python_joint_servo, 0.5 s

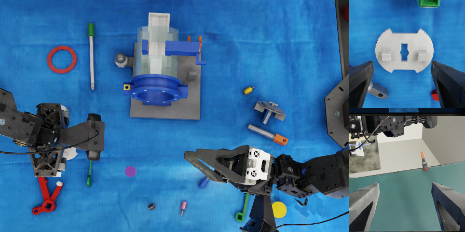R joints 35 12 48 43 -82 -110, -115 -52 238, 17 95 25, -2 -25 97, 50. L joints -16 0 52 -1 39 -17, -72 238 23, -1 1 -100, -100 -1 1, 54. Camera -168 -2 809, 21 -2 -98, 1 -100 2
right.servo_j([0.602, 0.206, 0.841, 0.753, -1.432, -1.914])
right.gripper.move(0.050)
left.servo_j([-0.288, 0.004, 0.899, -0.019, 0.677, -0.289])
left.gripper.move(0.054)

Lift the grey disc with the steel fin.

left.servo_j([-0.286, -0.066, 0.871, -0.016, 0.760, -0.290])
